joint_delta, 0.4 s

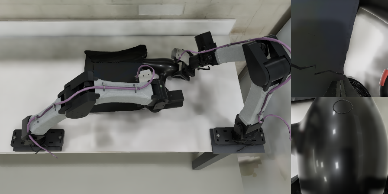R joints 22 107 50 -4 -38 -49, 314 -161 44, 12 71 -69, 99 -15 1, 77. L joints -80 139 114 -71 -41 -97, 188 -17 75, 64 20 -74, 27 -96 -2, 0. Camera -228 -2 942, 41 -2 -91, -2 -100 2

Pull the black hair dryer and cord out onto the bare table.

R468484493440477446490
